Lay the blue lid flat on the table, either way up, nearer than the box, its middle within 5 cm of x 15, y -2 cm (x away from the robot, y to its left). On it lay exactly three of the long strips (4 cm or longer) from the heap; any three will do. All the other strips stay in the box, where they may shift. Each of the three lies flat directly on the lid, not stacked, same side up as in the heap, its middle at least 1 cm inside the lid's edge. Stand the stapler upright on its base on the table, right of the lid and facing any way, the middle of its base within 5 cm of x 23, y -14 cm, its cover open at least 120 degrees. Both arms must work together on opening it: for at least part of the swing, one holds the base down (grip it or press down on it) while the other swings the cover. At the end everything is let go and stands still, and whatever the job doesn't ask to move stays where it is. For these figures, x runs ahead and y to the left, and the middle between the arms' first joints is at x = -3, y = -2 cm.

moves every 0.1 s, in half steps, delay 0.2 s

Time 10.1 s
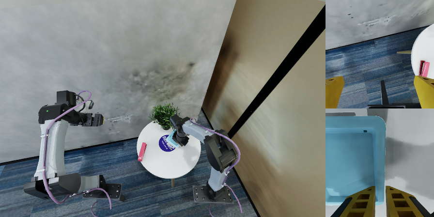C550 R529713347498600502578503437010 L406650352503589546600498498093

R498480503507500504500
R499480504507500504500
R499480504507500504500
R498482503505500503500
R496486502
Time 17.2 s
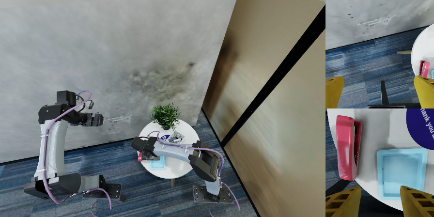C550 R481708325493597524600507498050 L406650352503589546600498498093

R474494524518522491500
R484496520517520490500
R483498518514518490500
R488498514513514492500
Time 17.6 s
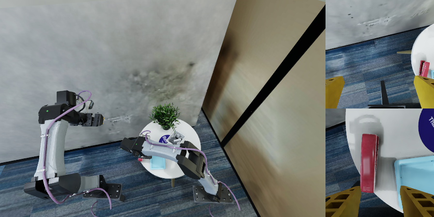C550 R471707329499594533599504490050 L406650352503589546600498498093

R493498510511512491500
R497498508510510492500
R494498508509510494500
R496500507509510494500
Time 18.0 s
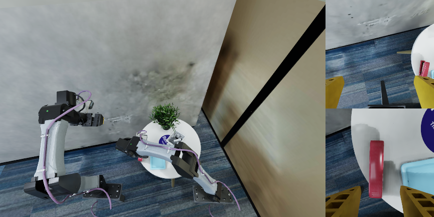C550 R467707331503593537599502485050 L406650352503589546600498498093

R493500507509510494500
R494502506509508494500
R499502504506506494500
R506502502506506494500
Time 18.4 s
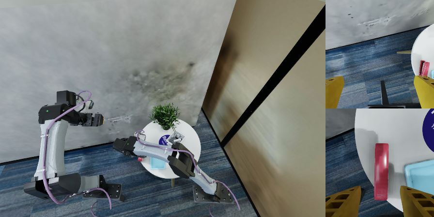C550 R465706332506592539598501483050 L406650352503589546600498498093

R506500502505506496500
R505500503505504496500
R503502502504504498500
R503502502504504498500
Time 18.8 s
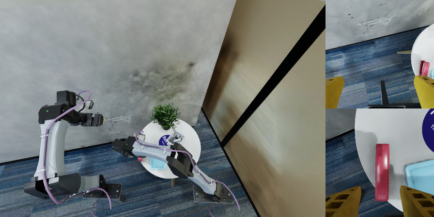C550 R465706332507591540598500482050 L406650352503589546600498498093

R504502501
hold
hold
hold
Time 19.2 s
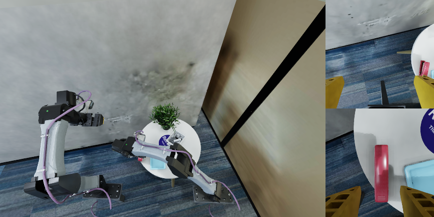C550 R465707332508591541598500481050 L406650352503589546600498498093

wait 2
R501510498
R501520496
R501540496
R501554496
R499550497
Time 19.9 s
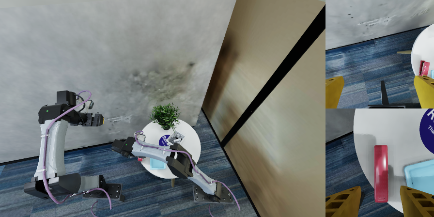C550 R465707332509591542598499480050 L406650352503589546600498498093

R492546502
R491542503
R491540503
R494540501
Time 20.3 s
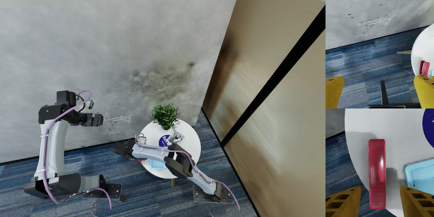C550 R466713332511591541598498480050 L406650352503589546600498498093

R494532501
R494530501
R494530501
R494532501
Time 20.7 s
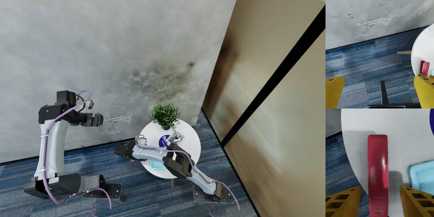C550 R466717332510591541598498480050 L406650352503589546600498498093

R497534501
R497528501
R497522501
R497516501
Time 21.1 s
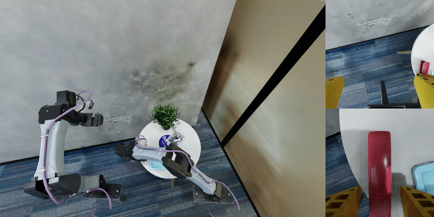C550 R466719332510591541598498480050 L406650352503589546600498498093

R497514501
R498514499
R500514500
R500512500
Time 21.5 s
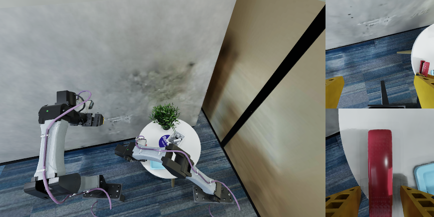C550 R466720332509591541598499480050 L406650352503589546600498498093

R498508499
hold
hold
hold
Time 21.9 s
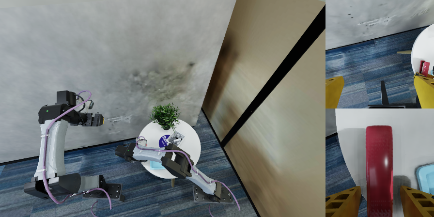C550 R466721332509591542598499480050 L406650352503589546600498498093

hold
hold
R501500498501498498464
R501500498501498498464
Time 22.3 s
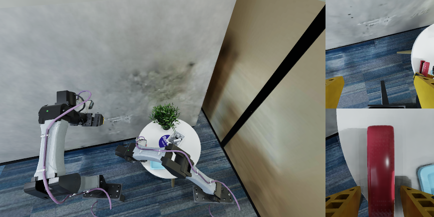C550 R465722332509590542598500480050 L406650352503589546600498498093

R500498500501500498481
R500498500500500500490
R502498501500500500490
R502498501500500500490
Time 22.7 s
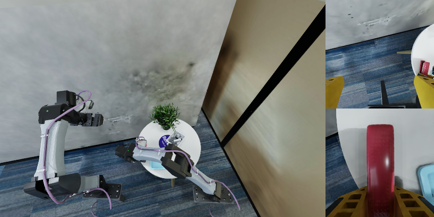C550 R465722332509590542598500480026 L406650352503589546600498498093

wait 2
R500490500
R500480500
R502462501
R500444500
R500434500
R496428502
R496438502
R496448502
R496450502
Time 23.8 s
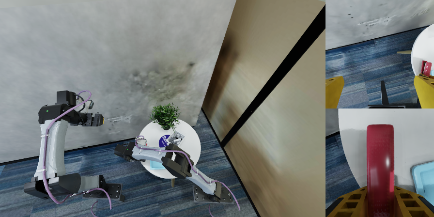C550 R466719332511591541598497480026 L406650352503589546600498498093

R491450503503500507490
R489452505503500507490
R489452505504500508490
R492460504503500507490
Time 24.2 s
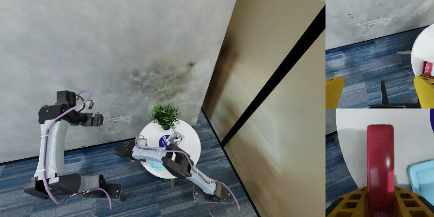C550 R467718331512591541598496480026 L406650352503589546600498498093

R499470502
R499472502
R496474502503500507490
R496480502503500507490
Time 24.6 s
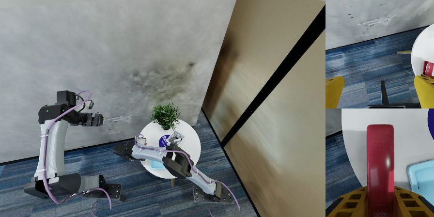C550 R466715332512591541598496480026 L406650352503589546600498498093

R496488502
hold
R499510502
R499510502
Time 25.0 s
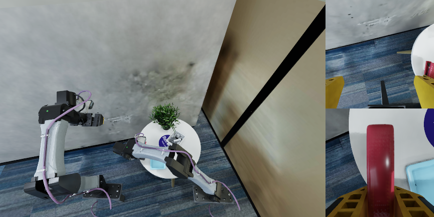C550 R466711332509590542598500480026 L406650352503589546600498498093

R499510502
R499510502
R499510502
R500510500
R499510502
R500510500
R502510501
R503510499
R503510499
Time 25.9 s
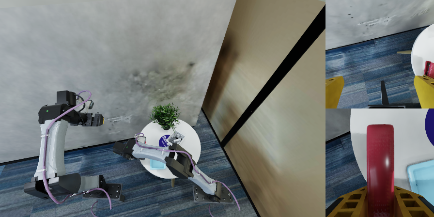C550 R465711332508590542598501480026 L406650352503589546600498498093

R504510498
R503508499
R503508499
R503506499
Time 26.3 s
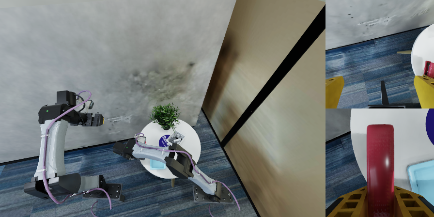C550 R465711332508590542598501480026 L406650352503589546600498498093

R503506499
R512506501499492497490
R522504500499482497490
R540500501501468498490
R544474506501456506490
R536446515503448517490 L506504499500502500500
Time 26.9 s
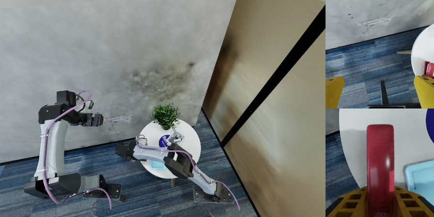C550 R469718330512591541599494485026 L406650352503589546600498498093

R525436524503446524490 L512506496501506498500
R523446523502442523490 L527516492504512498500
R523462516499440519490 L542524488505518496500
R522470510499438516490 L564528483511528495500
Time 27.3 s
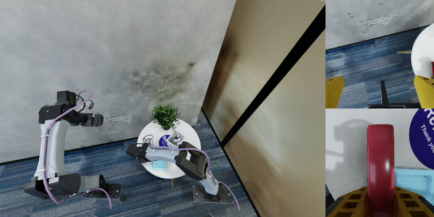C550 R482717330505591542599491507026 L407651352503589545600498498093

R520470509500438517490 L577526482514534493500
R499466509501452520490 L562516491513528495500
R496462509501452520490 L562516494514530493500
R498462511503450521490 L568520495516532494500
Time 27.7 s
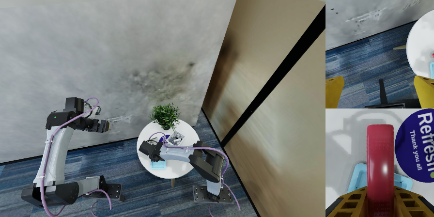C550 R493717331496592539594491532026 L415658347510589544599496487093

R500466507501456520490 L563522492513530495500
R509466508502454518490 L570520489514534493500
R506464509501450520490 L572522491516534491500
R501466506501456520490 L566520492514532490500
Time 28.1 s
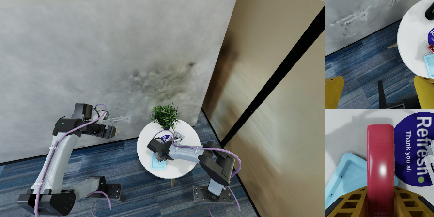C550 R499717331488593535587492549026 L424662345517588545596495473093

R506464506501454520490 L570522489514532490500
R505466503503450521490 L573522492517534490500
R502466504503454521490 L567520490516530491500
R505466503503452521490 L570520489514532490500
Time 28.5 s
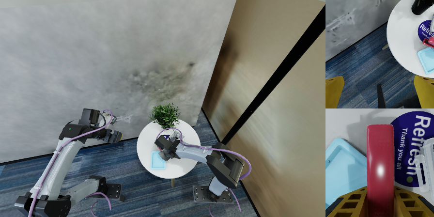C550 R507717331481594529575494566026 L435669342527586544590493457093

R505466503503448521490 L574520490517532490500
R502468501503454521490 L566518492514530490500
R506468502503450521490 L568520488513530487500
R510468500503446521490 L574520490516532487500
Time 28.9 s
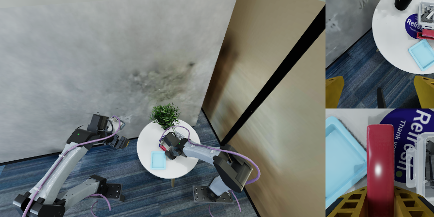C550 R513716332477594525564495577026 L444674339535584542583493445093

R508470496501452520490 L568516488513530487500
R516472491499450519490 L574518487513530487500
R516472487499444519490 L576516491515532486500
R513474487499450519490 L570518489513528487500
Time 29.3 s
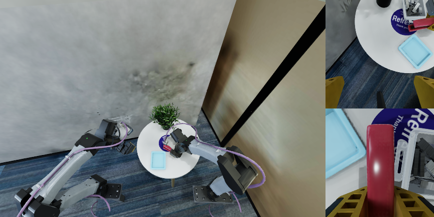C550 R519716334472594520549496587026 L453680336542582538574493433093

R517474485499448519490 L571522488513530487500
R520474482498444518490 L577524489513532487500
R514472483498452518490 L570522489511530488500
R515472486498450518490 L574526490511532488500
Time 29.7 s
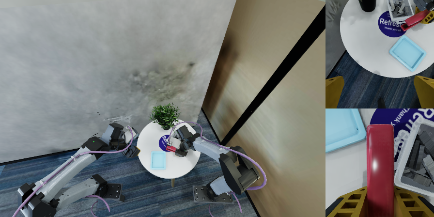C550 R526716334468594513532498595026 L462684333550579535564494423093

R515470488498446521490 L579528486512534486500
R509468494500454522490 L572524486511532488500
R501474498498454521490 L573524484511532488500
R489482495497452522490 L571518488513532487500
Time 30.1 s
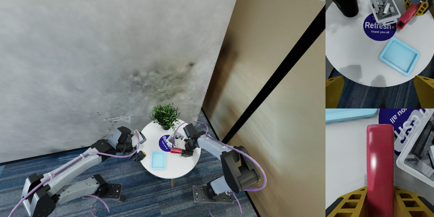C550 R533716333467594505513499599026 L472690330557577529552494415093

R486486495495456521490 L569520487512532486500
R483492496495466521490 L562518487511528488500
R478494497497474522490 L554512488510524490500
R474494499497482522490 L548508489508522488500
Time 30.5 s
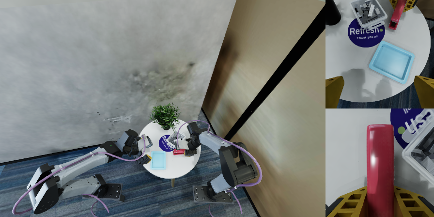C550 R537718333467594498494500600026 L480695328562575524540495409093

R473494501497488522490 L540506491507520490500
R472490503497492522490 L530506491506516492500
R473492504497494522490 L525506488504514493500
R473498504498496521490 L523506487503514495500
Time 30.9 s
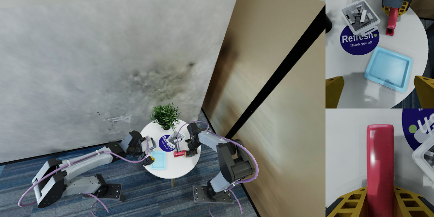C550 R537720332467594494485501599026 L486697327565573521534497406093

R476502503498496518490 L523508487502514494500
R479508503498496518490 L523510487502514494500
R481508499497496515490 L521508487502512494500
R484506499495498514490 L518506488501512496500
